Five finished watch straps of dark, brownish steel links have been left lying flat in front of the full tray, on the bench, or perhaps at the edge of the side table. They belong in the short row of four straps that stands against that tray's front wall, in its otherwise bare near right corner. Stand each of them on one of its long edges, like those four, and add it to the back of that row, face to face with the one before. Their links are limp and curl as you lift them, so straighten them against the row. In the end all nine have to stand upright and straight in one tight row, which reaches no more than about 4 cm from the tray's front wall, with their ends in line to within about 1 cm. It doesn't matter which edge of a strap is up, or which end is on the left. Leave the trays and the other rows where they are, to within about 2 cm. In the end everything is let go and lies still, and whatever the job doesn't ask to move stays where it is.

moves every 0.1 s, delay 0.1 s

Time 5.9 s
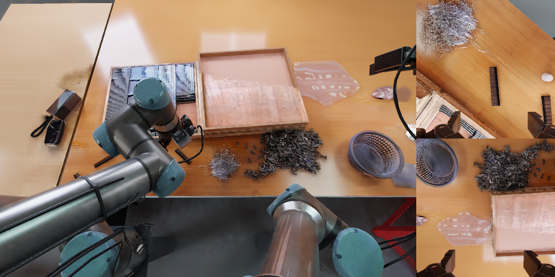C566 R599594330500588547400500501087 L471678322502600504425504434088

L507523484496493502500
L504513490498496501500
L502507495
L501503497
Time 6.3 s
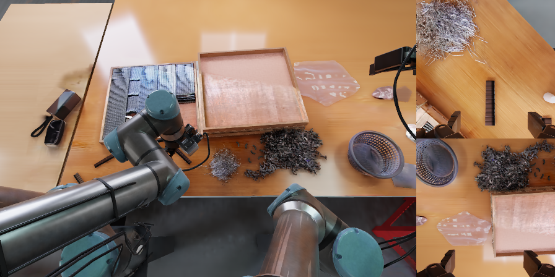C566 R599594330500588547400500501087 L473685317500600500430500428088

L501502499
hold
hold
hold
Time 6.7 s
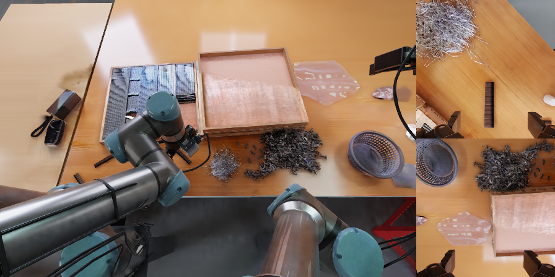C566 R599594330500588547400500501087 L473685317500600500431500428088

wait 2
R500500500500500500461 L500501500500500500460
R500500500500500500461 L500501500500500500460
R500500500500500500461 L501502499500500500460
L501503499
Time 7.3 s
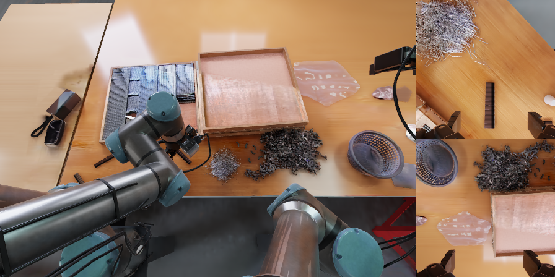C566 R599594330500588547400500501080 L473686317500600500431500428083

R500500500500500500475 L501503499500500500460
R500500500500500500490 L501504499500500500463
L501504499500500500478
L501504499500500500478
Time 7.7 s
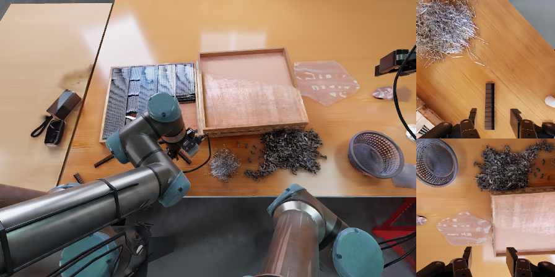C566 R599594330500588547400500501048 L474686316500600500431500428045

L501504499500500500483
L501504500500500500495
L501504500
L501504500
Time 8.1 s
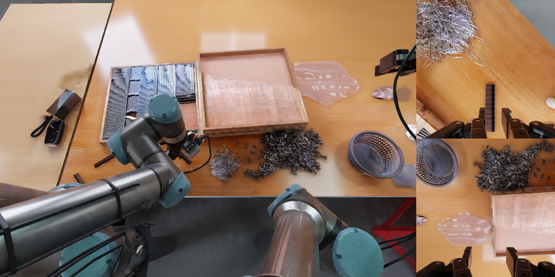C566 R599594330500588547400500501048 L474687316500600500431500428025

L501504499
L501503499
L501503499
L501503499
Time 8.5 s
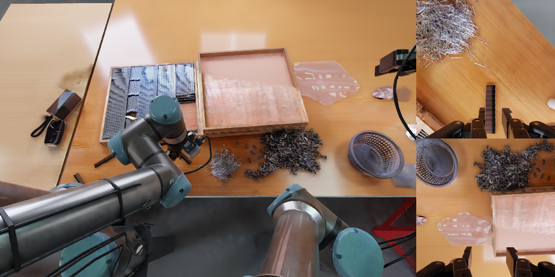C566 R599594330500588547400500501048 L474688316500600500431500428026

L501504499
L501504499
L501504499
L501504500
